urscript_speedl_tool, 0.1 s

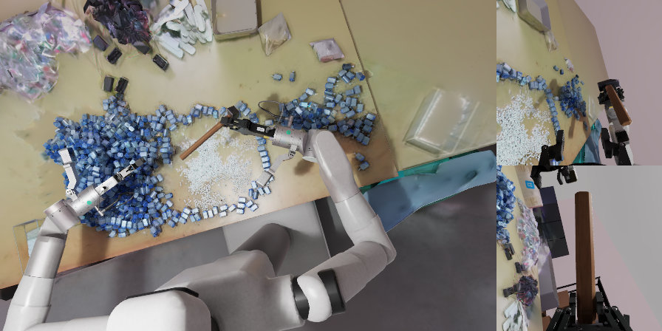R -247 856 149, -95 -20 25, 22 -97 8, 24. L -513 858 41, 76 26 60, 40 -91 -11, 48. Camera 1116, -21 98 4, 98 21 0

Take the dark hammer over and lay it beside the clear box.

speedl(in_tool([0.070, -0.036, 0.080, 0.30, 0.35, -0.44]), a=5) # right
rq_move(255) # right
speedl(in_tool([-0.027, 0.038, 0.073, -0.43, -0.10, -0.07]), a=5) # left
rq_move(74) # left
